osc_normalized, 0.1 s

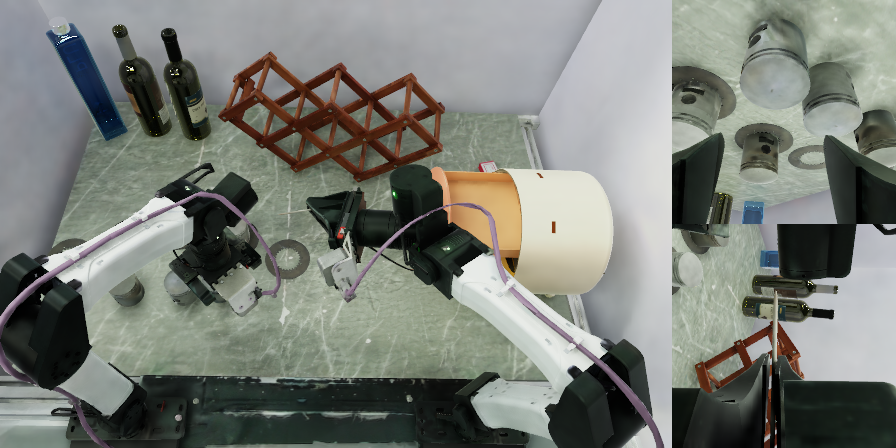R 279 -12 288, 21 94 -27, 20 23 95, 2. L 256 180 115, 1 0 -100, -71 70 -1, 71. Camera -150 -23 944, 52 -3 -85, 0 -100 4

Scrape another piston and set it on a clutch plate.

[0.000, 0.000, 0.000, 0.000, 0.000, 0.000, 1.00, 0.000, 0.000, 0.000, 0.001, -0.003, 0.004, -0.66]
